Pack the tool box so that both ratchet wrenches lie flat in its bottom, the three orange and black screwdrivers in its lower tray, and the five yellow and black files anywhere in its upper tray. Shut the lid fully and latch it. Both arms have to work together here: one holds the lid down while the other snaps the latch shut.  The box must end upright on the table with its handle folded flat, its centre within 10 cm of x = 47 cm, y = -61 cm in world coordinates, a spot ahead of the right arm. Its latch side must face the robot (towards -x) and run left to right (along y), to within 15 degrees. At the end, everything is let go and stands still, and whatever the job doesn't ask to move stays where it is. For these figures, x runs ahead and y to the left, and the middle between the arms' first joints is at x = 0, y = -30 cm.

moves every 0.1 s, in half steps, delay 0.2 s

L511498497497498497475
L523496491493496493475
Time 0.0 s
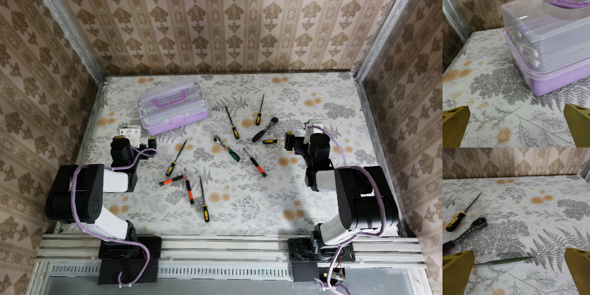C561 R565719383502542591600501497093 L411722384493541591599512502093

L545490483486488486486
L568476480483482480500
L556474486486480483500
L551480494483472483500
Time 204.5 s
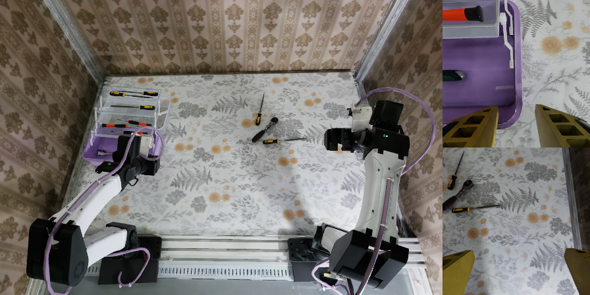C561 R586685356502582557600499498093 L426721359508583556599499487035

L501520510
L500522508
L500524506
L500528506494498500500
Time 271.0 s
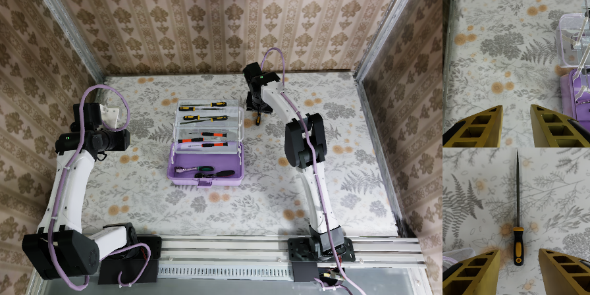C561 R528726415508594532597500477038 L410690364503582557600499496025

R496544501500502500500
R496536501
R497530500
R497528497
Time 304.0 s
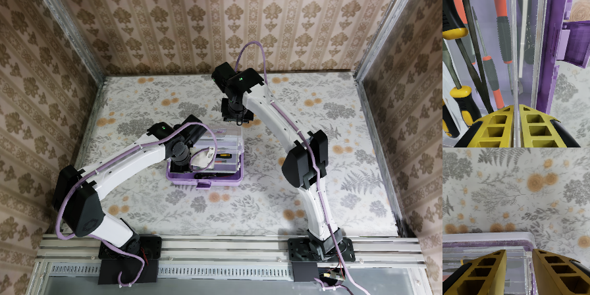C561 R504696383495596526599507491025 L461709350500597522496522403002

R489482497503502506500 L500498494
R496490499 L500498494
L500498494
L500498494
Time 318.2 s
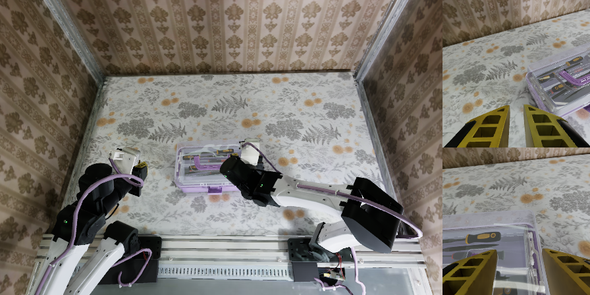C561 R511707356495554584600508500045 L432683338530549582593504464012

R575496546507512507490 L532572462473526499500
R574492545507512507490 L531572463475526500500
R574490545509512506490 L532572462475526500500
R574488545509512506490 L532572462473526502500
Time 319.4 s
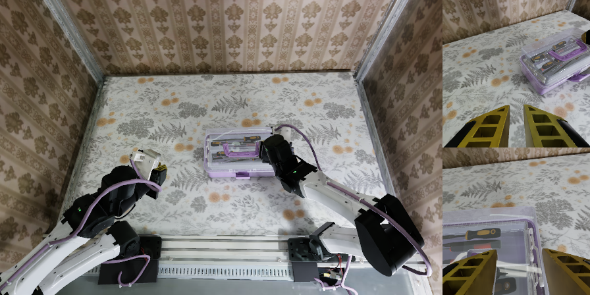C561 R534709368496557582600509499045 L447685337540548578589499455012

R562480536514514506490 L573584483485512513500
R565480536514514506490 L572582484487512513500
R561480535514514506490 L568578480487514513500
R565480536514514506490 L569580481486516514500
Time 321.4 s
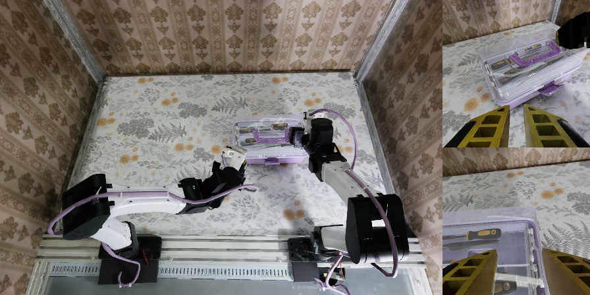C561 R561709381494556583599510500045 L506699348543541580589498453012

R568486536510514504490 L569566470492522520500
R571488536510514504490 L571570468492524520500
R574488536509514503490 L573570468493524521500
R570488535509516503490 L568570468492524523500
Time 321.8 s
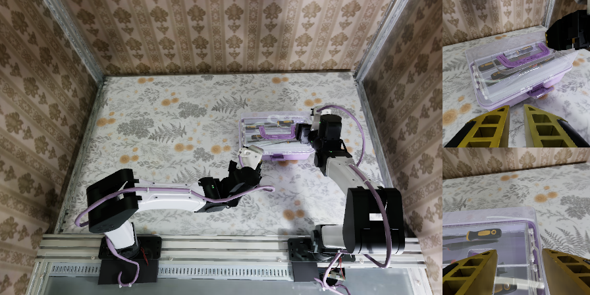C561 R567709384494556583599511500045 L518701349545538581588497453012

R574490533509516503490 L572576467493524524500
R500500500500500500490 L500500500500500500500
R500500500500500500490 L500500500
R496500496 L490506493499502504500
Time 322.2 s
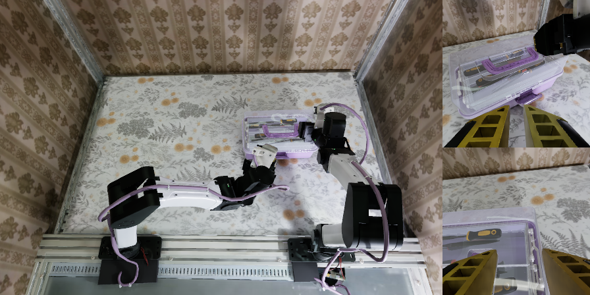C561 R570709386494556583599510501045 L529701351546535582588494453012

R503500497 L497524480494510511500
R503500497 L498532476490514516500
R503500497 L500538475490518518500
R503500497 L501540473489518520500
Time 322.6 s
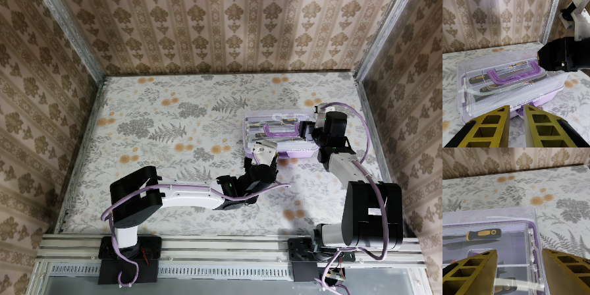C561 R570709386494556583600510500045 L529697353543528586590490458012

R503500497 L501540473489518520500
R503500497 L501542473489518520500
R503500497 L500542472490518521500
R503500497 L500542472490520521500
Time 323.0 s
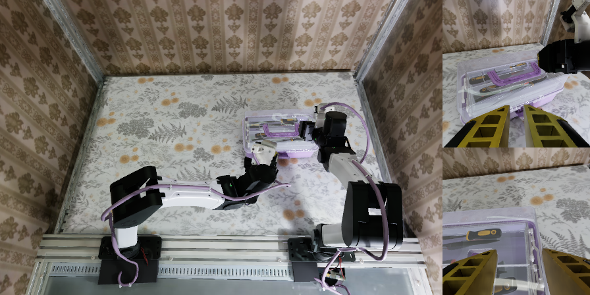C561 R570709386494556583600510500045 L529696353543527586590489458012

R504500499 L500542472490520521500
R504502499 L500544472489520523500
R504500499 L500546472489520523500
L500544472489520523500
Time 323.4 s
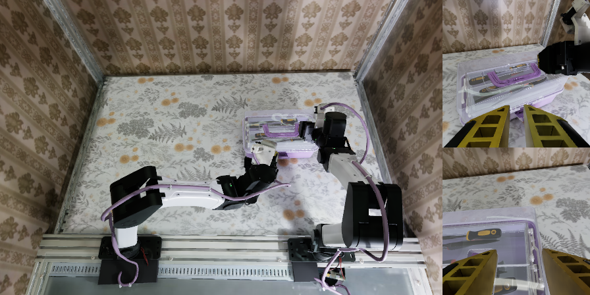C561 R569709385495556583600510500045 L529696353543527586590488459012

L500536477490516518500
L501522490494508511500
L501514496497504509500
L501518493497506509500
L501534487493510516500
L503550483490514521500
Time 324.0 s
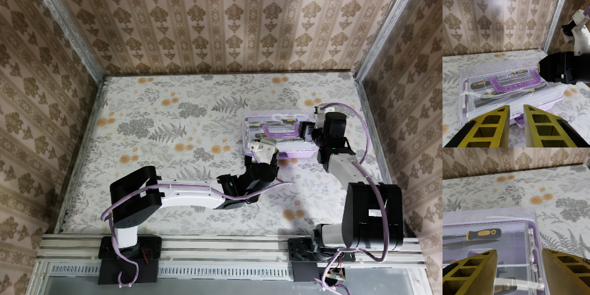C561 R569709385495556583600510500045 L529692355541523588591485462012

L504556482489516523500
L504556482490518524500
L506558480489518526500
L504558479489518526500
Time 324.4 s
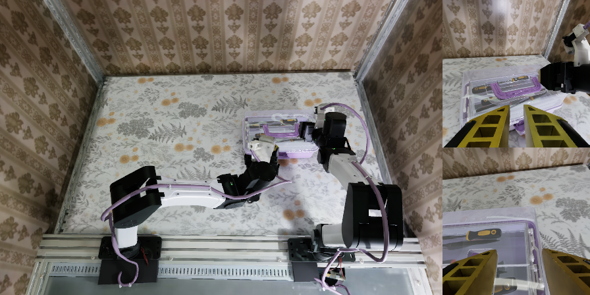C561 R569709385495556583600510500045 L528690355540521590591483464012

L504560479489518526500
L504560479489518526500
L504560479489518526500
L504560479489518526500
L504560479489518526500
L504560479489518526500
L503560480489518526500
L503554480490516524500
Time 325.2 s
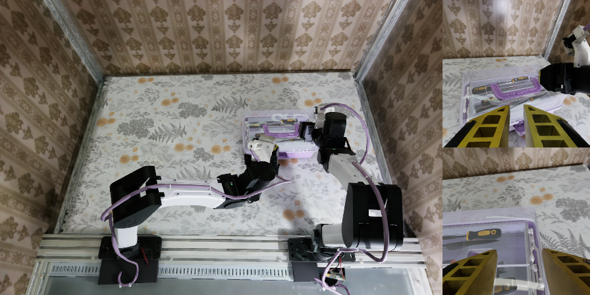C561 R569709385495556583600510500045 L528690355540520590591483464012

L503542486492514520500
L503532489494512514500
L503528489494510514500
L501526490496508513500
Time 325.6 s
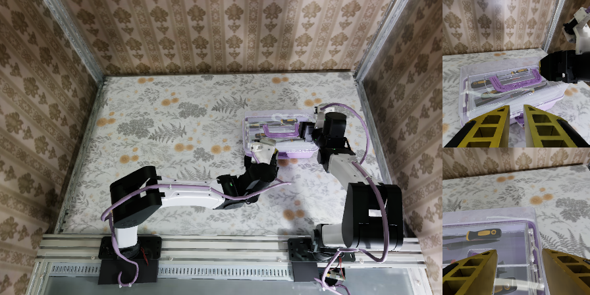C561 R569709385495556583600510500045 L528694354542525588591486461012

L501526490496508513500
L501524490496508513500
L501524490496508513500
L501524490496508513500
L501524490496508513500
L501524490496508513500
L500522492496508510500
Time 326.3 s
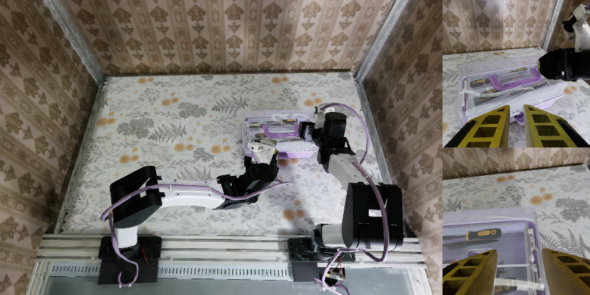C561 R569709385495556583600510500045 L529695354542525587591486460012

L501516493497506509500
L500510497499504504500
hold
R506498500
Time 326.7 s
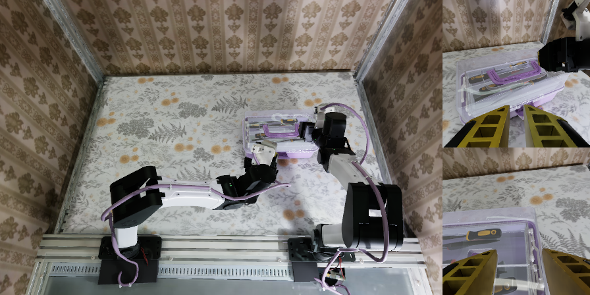C561 R569709385495556583600510500045 L529697353543529585590490458012

R511496500504500501490
R525492500506502503490
R538486501509506503490
R552484510509508503490 L510506499
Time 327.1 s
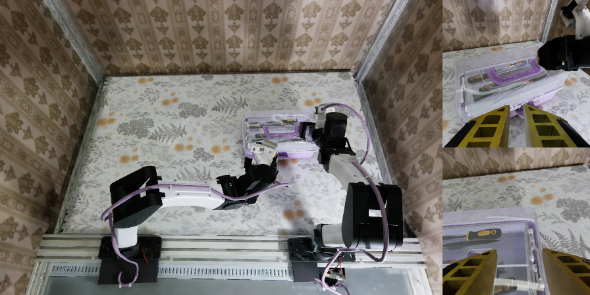C561 R570708385493555583599511501045 L529698353544529585590490457012

R564482518507512499490 L521512496500502500500
R569482526507514496490 L547528493500506503500
R568480536507514496490 L569540490501508504500
R555480538507512496490 L569528493501508501500
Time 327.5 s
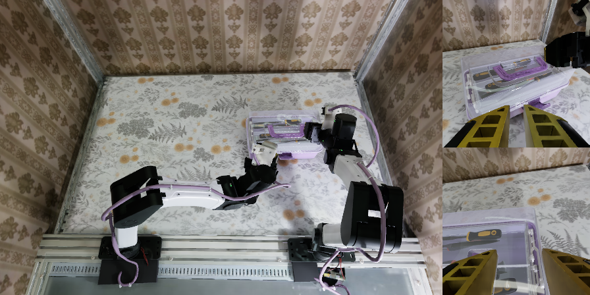C561 R574708385491554584599514501045 L529699353544530585590491457012

R557480539507514496490 L576522485501510499500
R557482539506514497490 L585516480501512496500
R557482539506514497490 L585516480501512496500
R562486539506516497490 L585532480501514499500
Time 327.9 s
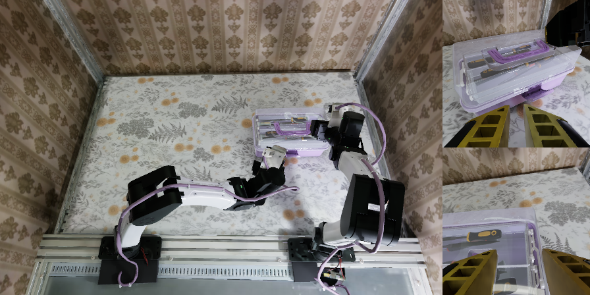C561 R580708387493553584599513500045 L537707353544533583589495455012

R564488541506516497490 L583540481501514501500
R558490538506514497490 L573532485501512499500
R560494536504516496490 L568538497501514499500
R558500535503516497490 L562542505501514499500
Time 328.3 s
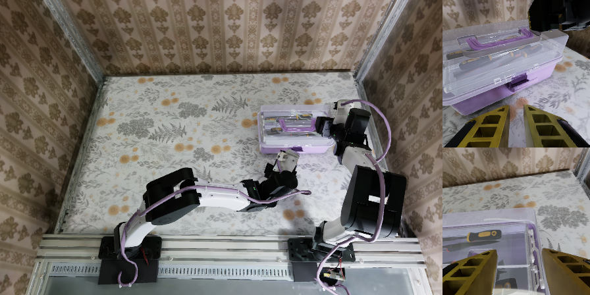C561 R585708390494553585599513499045 L547714353548534581587497450012

R555502532503516497490 L559538511501514496500
R551504528501516499490 L551536517501512496500
R544504521501516499490 L541526521503510494500
R540506520499514499490 L537514528503506491500
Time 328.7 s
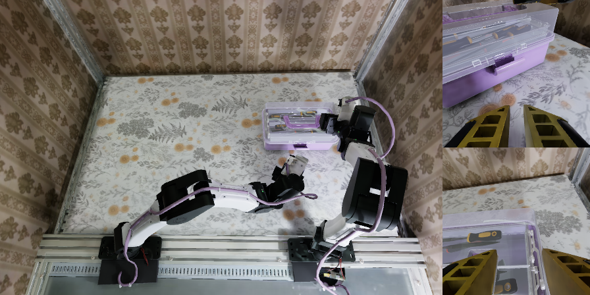C561 R589708393495552585599513498045 L554723352552537577583500444012

R540506517499516499490 L533508527503504491500
R540506517499516499490 L533506521503504491500
R538508515499516499490 L530502515504504490500
R538508515499516499490 L528502514504504490500
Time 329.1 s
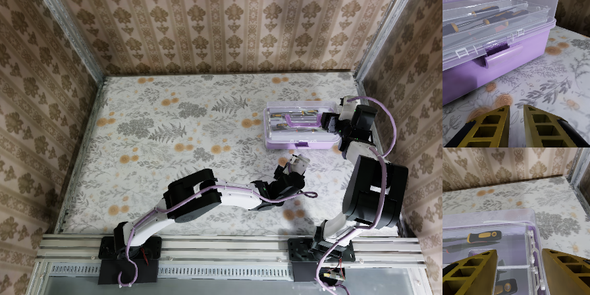C561 R590708394495551586599513498045 L557729355553538575581502442012

R538508515499516499490 L526502514503504491500
R537508514499516499490 L526502517503502491500
R535508515499516499490 L526500517501502490500
R537508514499516499490 L523498514501502490500
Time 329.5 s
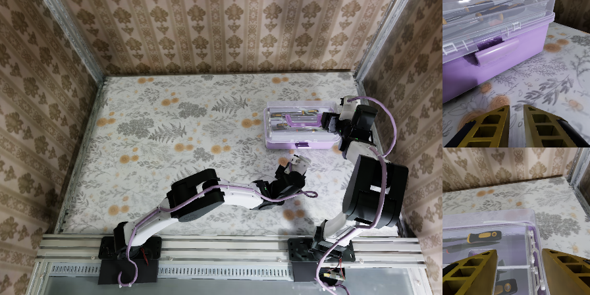C561 R590708394495551586599513498045 L558731356555539574580502440012

R537508514499516499490 L520496511503502491500
R537508514499516499490 L517492508504500490500
R535508513497516500490 L518490507504500490500
R535508513497516500490 L518490507503500489500
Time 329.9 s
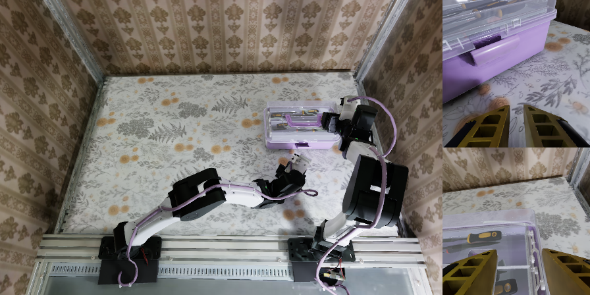C561 R590708394495551586599513498045 L559733357555539574579502439012

R535508513497516500490 L518490507501500490500
R535508513499516499490 L517490508501500490500
R535508513499516499490 L517490508503500491500
R535508513497516500490 L516492507503500491500
R535508513497516500490 L516492507503498491500
R534508514497516500490 L516492507501498490500
R535508513497516500490 L516492507501498490500
R535508513497516500490 L516492507501500490500
R535508513497516500490 L516492507501500490500
R535508513497516500490 L516492507501500490500
R535508513497516500490 L516492507501498490500
R534508514499516499490 L514492508501498490500
R534508514497516500490 L513492507503498491500
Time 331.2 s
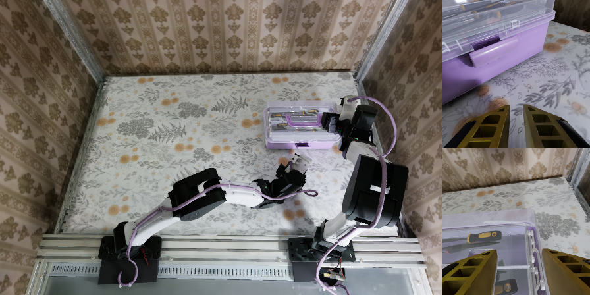C561 R590708394495551586599513498045 L560732357556538574579502439012

R535508513497516500490 L511492506503498491500
R535508513497516500490 L511492506501500493500
R535508513499516499490 L511492506501500493500
R535508513497516500490 L511492506501500493500
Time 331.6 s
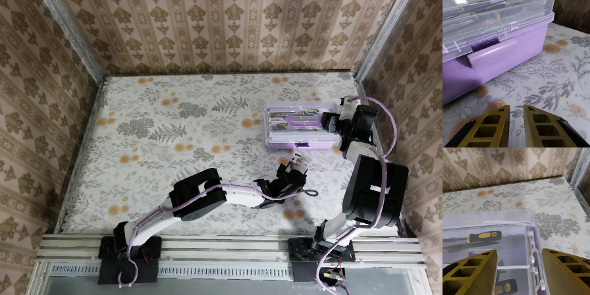C561 R590708394495551586599513498045 L560732358556538574579502439012

R535508513497516500490 L510492507501498493500
R535508513499516499490 L510492507501498493500
R535508513497516500490 L510492507501498493500
R535508513497516500490 L511492506501500493500
R535514513497516500490 L510490510501498493488
R535518513497516500490 L509486514501498493488
R535518513499516499490 L506478525501496496500
R535518513496516499490 L506474534501496496500
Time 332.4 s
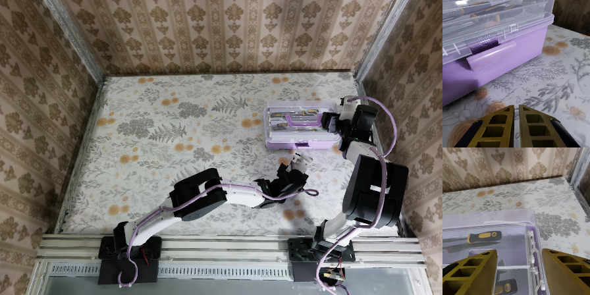C561 R590708394495550586599513498045 L561732358556537574579501439001

R533518510496516499490 L504474538
R533518510496516499490 L500482537
R533518510496516499490 L500488528
R533518510496514499490 L502488521497502506500
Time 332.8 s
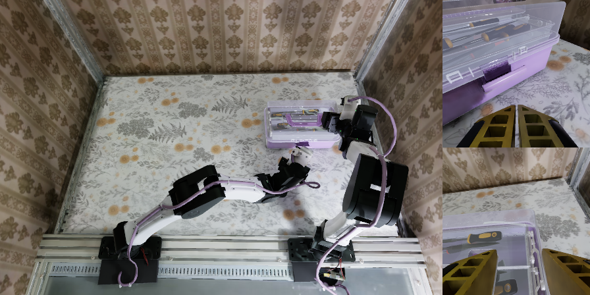C561 R591708395495550587599513498045 L561727363556533576581498441000

R530518510494514500490 L503486520497502506500
R531518508494514500490 L503484520
R531518508494516500490 L502484524
R533518510494516500490 L502488524
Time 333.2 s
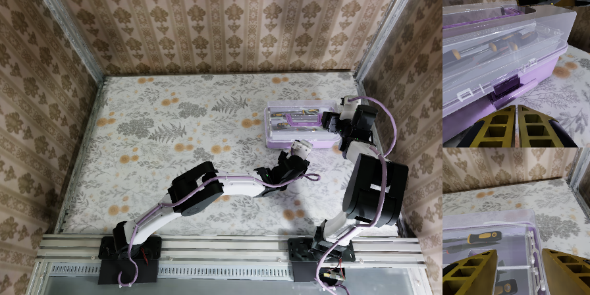C561 R591708395495550587599513498045 L561724367556534576581498441000

R533518510494516500490 L500490523
R531518508494516500490 L500490525
R531518508494514500490 L497492528
R531518508494514500490 L496492533
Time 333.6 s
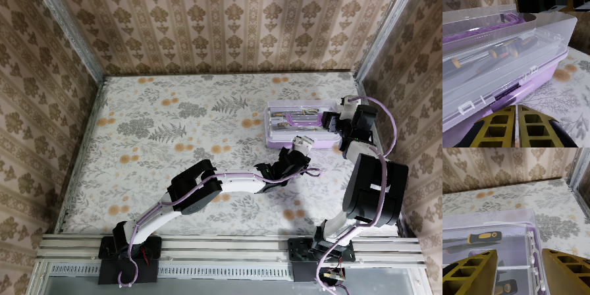C561 R591708395495549587599513498045 L562723369557536574580498440000

R531518508494516500490 L496494530
R531518508494514500490 L495494528
R531518508494514500490 L496498524
R531518508494514500490 L497506511
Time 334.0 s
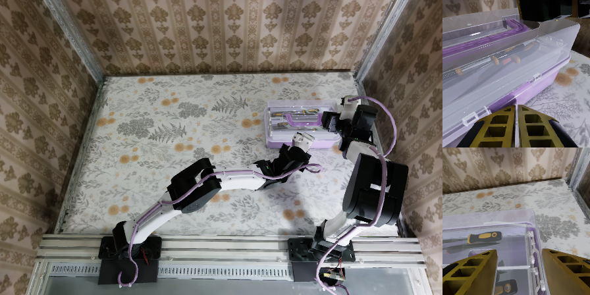C561 R591708395496549587599512498045 L562721372557535574580498440000

R530518507494514500490 L499508507
R530518507494514500490 L497510506
R530518507494514500490 L496510507
R530518507494514500490 L496510507
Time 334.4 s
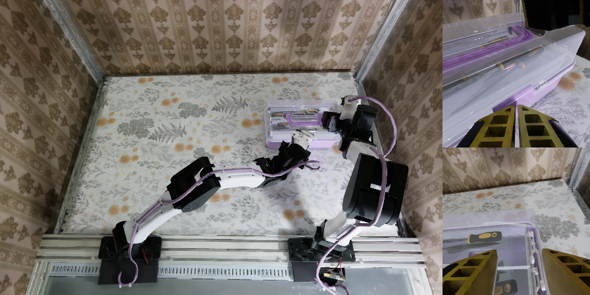C561 R591708395496549587599513498045 L562720374557535575580498440000

R530518507494514500490 L496508507
R530518507494514500490 L496510507
R530518507494514500490 L496510507
R530518507494514500490 L496510507
R527518507494514500490 L497510506
R525518506494514500490 L499510504
R524518504494514500490 L499510504
R524518504494512500490 L499508504
R524518504494512500490 L499508504
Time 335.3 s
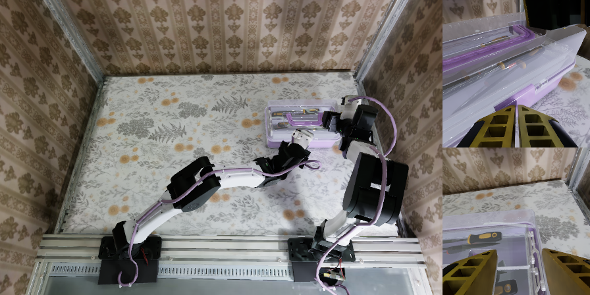C561 R591708396496549587599513498045 L562720374557535575580498440000

R524518504493514501490 L497508503
R524518504492512500490 L497508503
R524518504492512500490 L497508503
R524518504492512500490 L497508503
R524518501493514501490 L497508503
R524518501493514501490 L499508501
R524518501493512501490 L499508501
R524518501493512501490 L499508501
R524518501493514501490 L499508501
R524518501493514501490 L499508501
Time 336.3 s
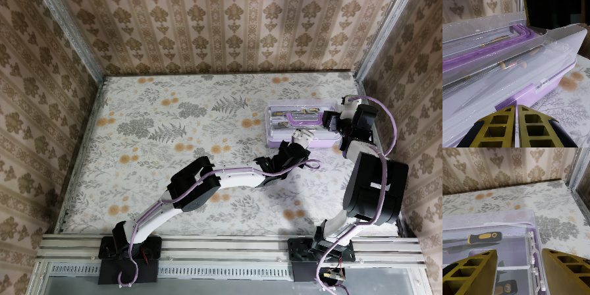C561 R592708396496549587599512498045 L562720374557535575580498440000

R524518501492512500490 L499508501
R524518501493512501490 L497506500
R521518501493512501490 L496506501
R521518501493512501490 L496506501
